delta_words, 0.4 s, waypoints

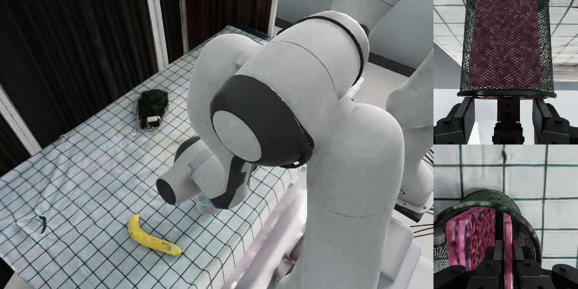R 104 774 667, 2 100 2, 61 -3 79, 5. L 70 763 619, 58 40 71, -78 1 63, 44. Camera 880, 0 77 64, 100 1 0

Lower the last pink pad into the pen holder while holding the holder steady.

R left 4 down 18 near 4 tipnear 1 cw 1 tipleft 1 close 5 L left 2 down 14 near 2 tipnear 1 tipleft 1 close 1
